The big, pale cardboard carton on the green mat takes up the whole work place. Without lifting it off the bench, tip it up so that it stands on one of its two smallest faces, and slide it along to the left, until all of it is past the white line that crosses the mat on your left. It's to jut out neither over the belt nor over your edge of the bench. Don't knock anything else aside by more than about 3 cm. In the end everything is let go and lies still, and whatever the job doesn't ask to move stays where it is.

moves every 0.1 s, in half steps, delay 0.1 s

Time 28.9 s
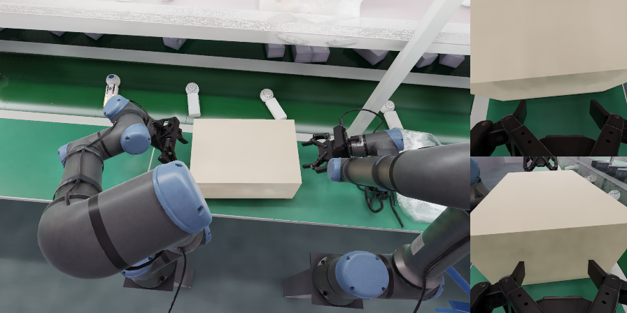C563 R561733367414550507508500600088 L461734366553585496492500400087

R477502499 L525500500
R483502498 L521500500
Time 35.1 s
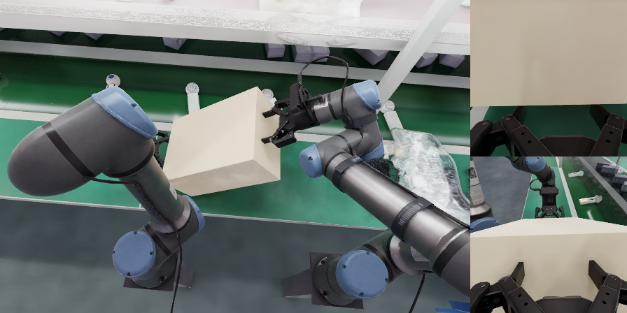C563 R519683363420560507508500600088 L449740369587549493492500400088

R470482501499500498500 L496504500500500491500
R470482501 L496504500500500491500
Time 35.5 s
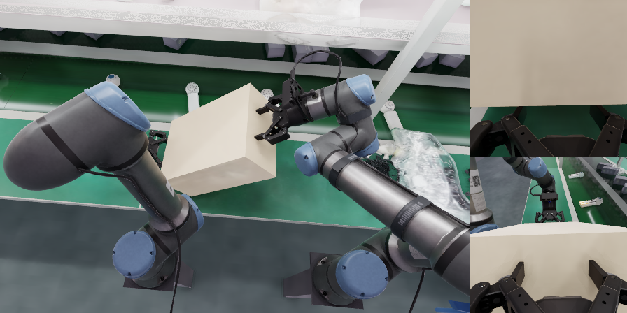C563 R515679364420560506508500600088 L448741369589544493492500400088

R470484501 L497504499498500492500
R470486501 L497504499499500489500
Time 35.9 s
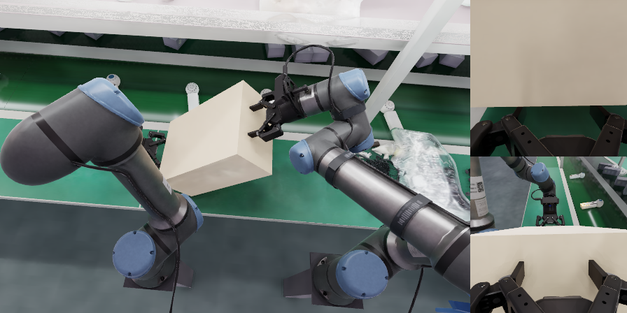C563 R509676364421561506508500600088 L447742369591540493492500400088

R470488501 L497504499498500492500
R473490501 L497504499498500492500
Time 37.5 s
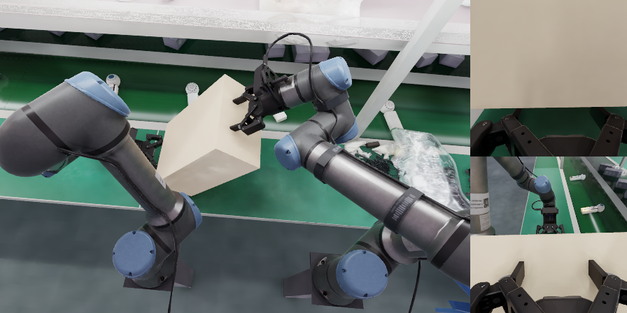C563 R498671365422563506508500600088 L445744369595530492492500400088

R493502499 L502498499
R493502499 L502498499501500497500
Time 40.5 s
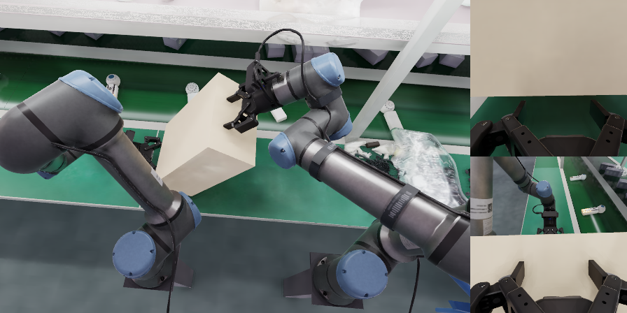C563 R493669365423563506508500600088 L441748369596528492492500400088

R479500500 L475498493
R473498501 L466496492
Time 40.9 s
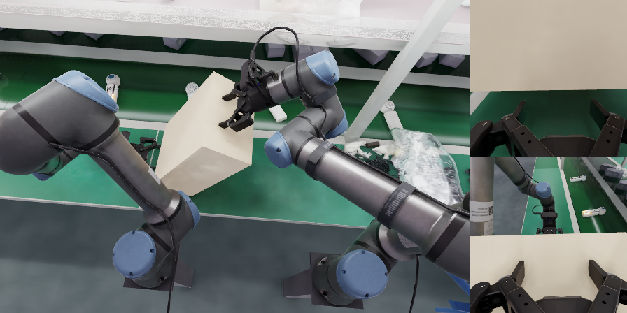C563 R489667366423564506508500600088 L436748368596528492492500400088

R475500500 L468496493
R478500501 L471498494
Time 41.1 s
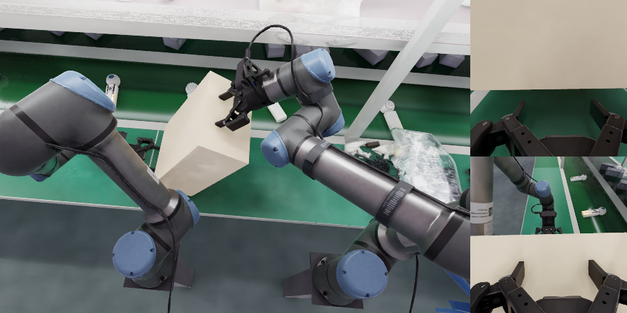C563 R487667366424564506508499600088 L434748368596528492492500400088

R478502501 L472496491
R478502501 L472494488
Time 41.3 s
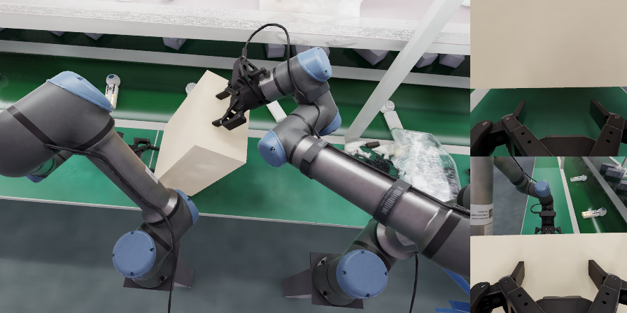C563 R485666366424564506508500600088 L431747367596528492492500400088

R475502500498500497500 L471490485
R473502501 L472490484501500502500
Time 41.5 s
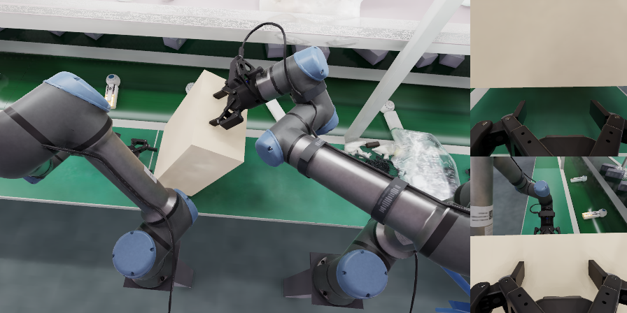C563 R483666366424564506508500600088 L429747365596527492492499400088

R473502501 L472490484
R476502502 L471492485
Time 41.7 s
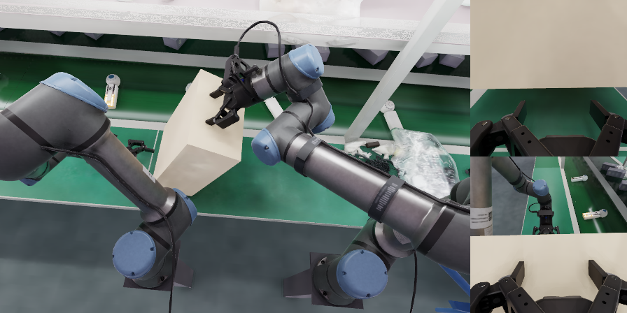C563 R481665366424565506507500600088 L426746364596528493492500400088

R478504501500502496500 L473492485
R476506502 L472492484
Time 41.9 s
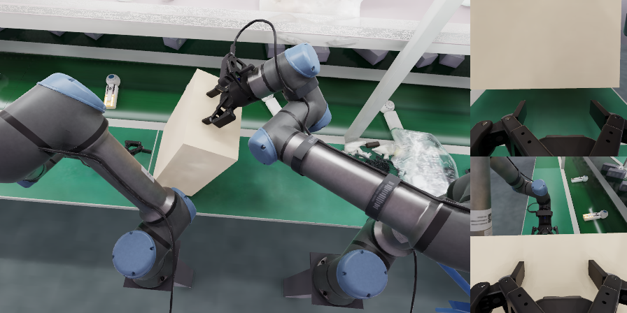C563 R479665366424565506507500600088 L424745362596528493492500400088

R476506502 L474490483
R473504501 L473490481501500502500
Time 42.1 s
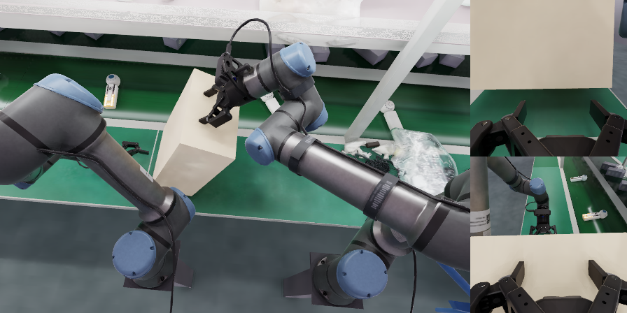C563 R476664367425566506508499600088 L421744360596528493492500400088

R474506503 L474490483
R473506501498500497500 L473490481
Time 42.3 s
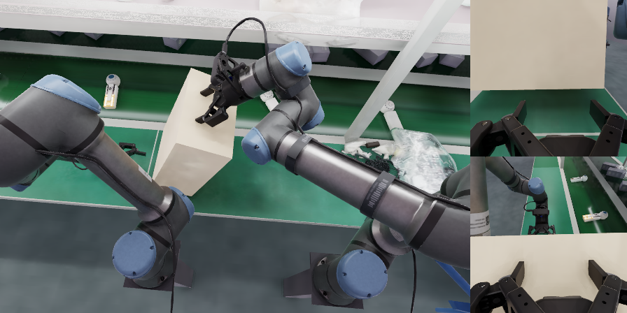C563 R474664367425566506508499600088 L420744359596529493493500400088

R476506502 L473490481
R478506501 L477490483
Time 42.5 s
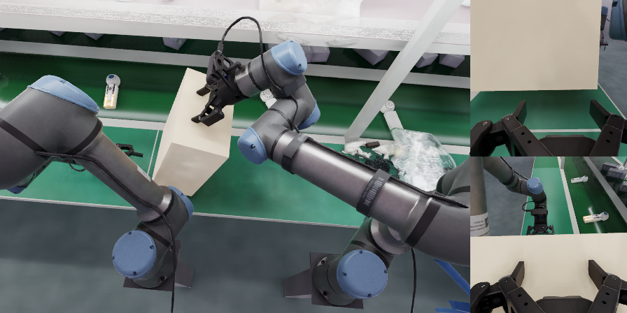C563 R472664367425566506508500600088 L417743357596529493493500400088

R478508501 L477492483499500503500
R476508502500500496500 L476492482
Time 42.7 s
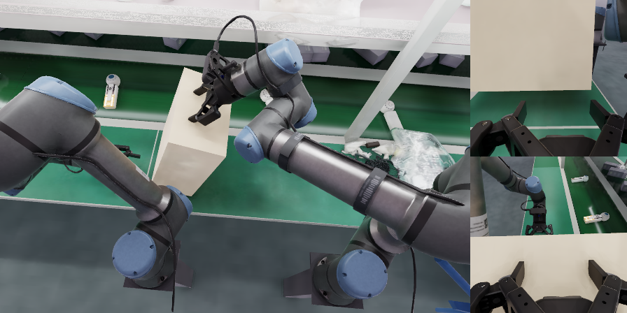C563 R470664367425566506508500600088 L415742356596529493492500400088

R474508503 L472492479
R474508503 L473490481
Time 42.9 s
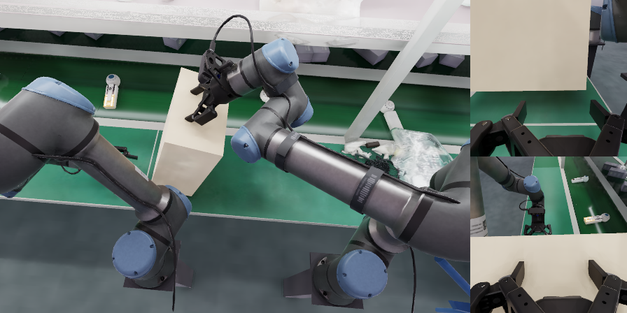C563 R467663367426567506508499600088 L413742354595529493493499400088

R476508502 L473490481
R476508502498500497500 L473490481
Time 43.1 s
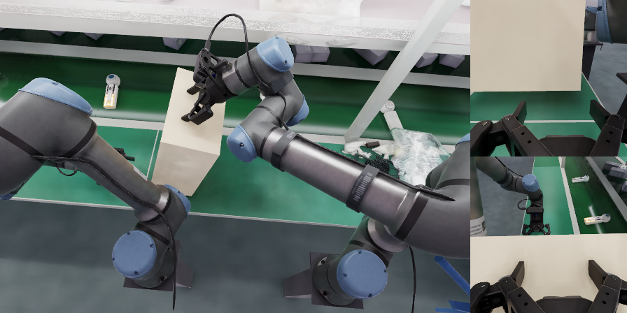C563 R465663367426567506508499600088 L411741352595529493493499400088

R478508501 L476492482
R476510502 L477492483501502502500
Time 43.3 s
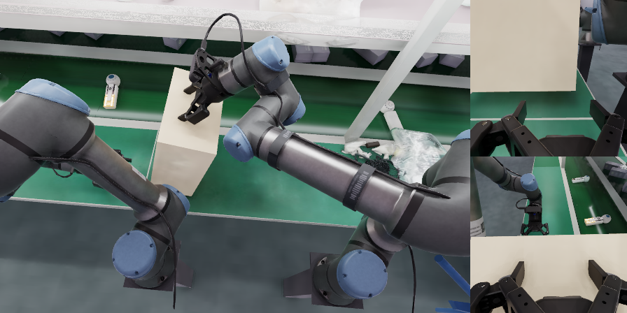C563 R463663368426567505507500600088 L409740350595529493493499400088

R476510502500502496500 L476492482
R474512503 L473490481
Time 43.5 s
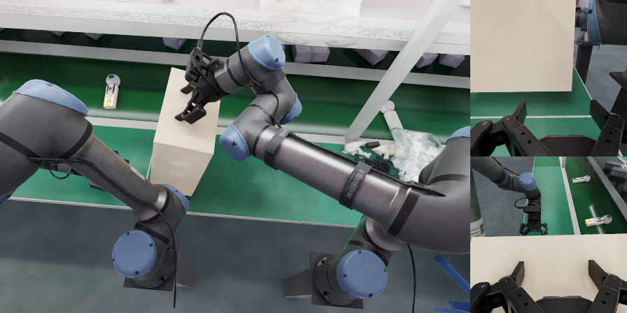C563 R460663368426567506507500600088 L407740349595530492492500400088

R476512502 L472490479
R476512502 L473490481
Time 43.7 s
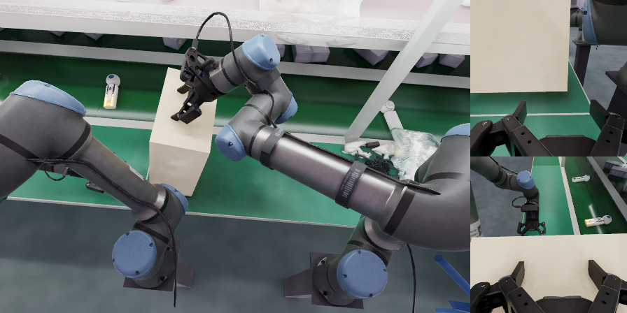C563 R458663368427568506508499600088 L404739347595530492492500400088

R476512502498500497500 L475492480501500502500
R478512501 L477492483
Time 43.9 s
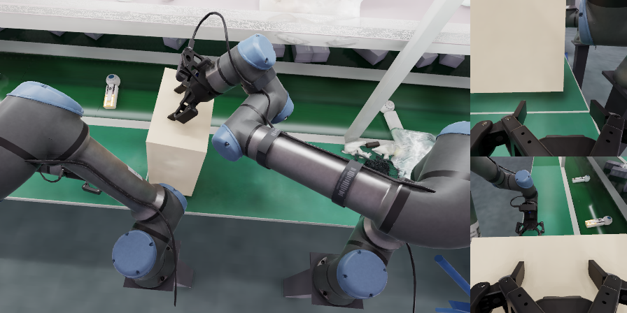C563 R456663368427568506508500600088 L402738345595530492492500400088

R479512503 L476492482
R476514502500500496500 L474492483
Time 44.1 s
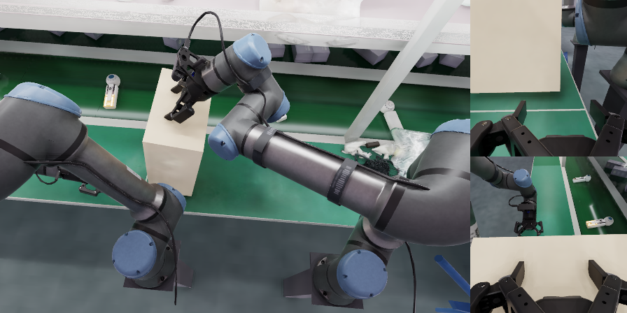C563 R454664368427568506508500600088 L400738344595530492492500400088

R474514503 L473492481
R476514502 L473492481499500503500
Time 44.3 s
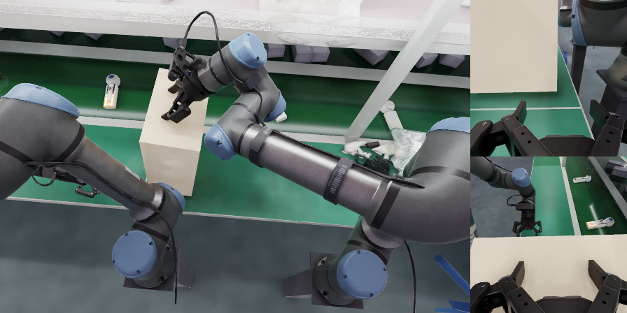C563 R451664368428569506507499600088 L398737342595531492492500400088

R476514502 L473492481
R476514502497502495500 L473492481
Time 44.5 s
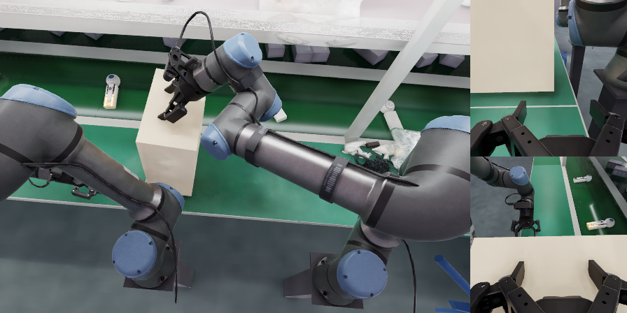C563 R449664369428569506507499600088 L395736340595531492492500400088

R479514503 L476492482
R479514503 L476494482
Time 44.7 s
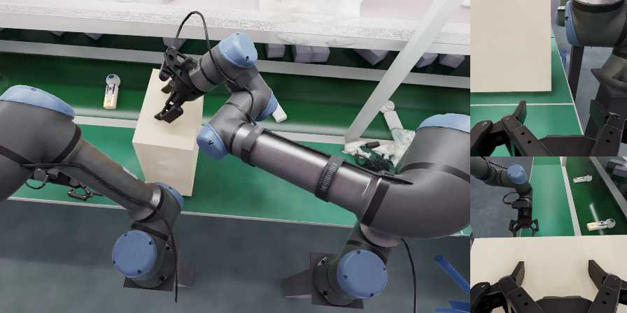C563 R447664369428570506508500600088 L393736338595531492492500400088

R479516503 L476494482
R474516503 L473492481
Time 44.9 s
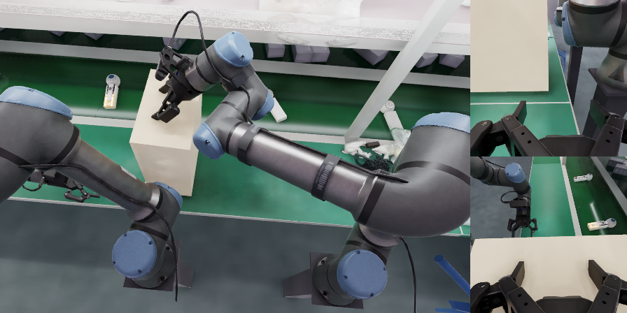C563 R445665369429570505508500600088 L391735337595531492492500400088

R476516502500500496500 L473492481
R476516502 L473492481
